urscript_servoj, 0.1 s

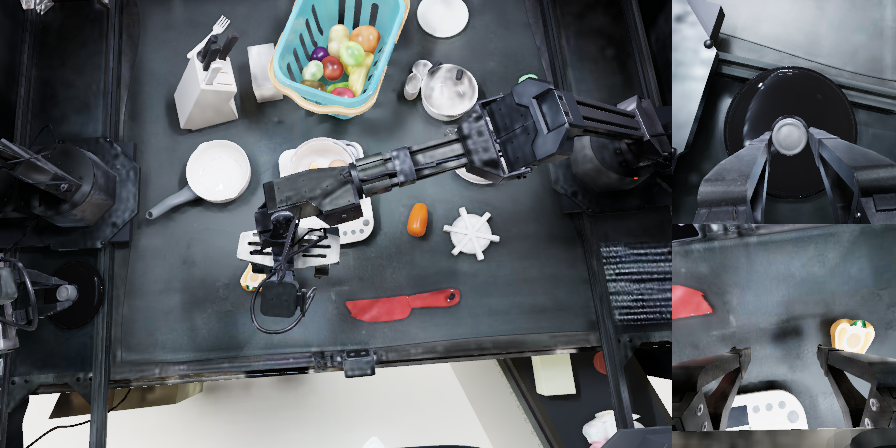R joints 10 50 -45 18 80 -74, -171 93 51, -31 2 -95, 13 99 -2, 61. L joints -125 4 49 26 71 -158, -178 488 36, 15 -62 -77, -97 -26 2, 26. Camera -266 26 828, 22 -1 -98, -7 -100 -1
servoj([0.1813, 0.8788, -0.7939, 0.3060, 1.3890, -1.2934]) # right
rq_move(3) # right
servoj([-2.1895, 0.0636, 0.8588, 0.4487, 1.2321, -2.7523]) # left
rq_move(146) # left

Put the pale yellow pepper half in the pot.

servoj([0.1035, 0.8048, -0.6908, 0.4687, 1.2800, -1.3457]) # right
rq_move(2) # right
rq_move(212) # left
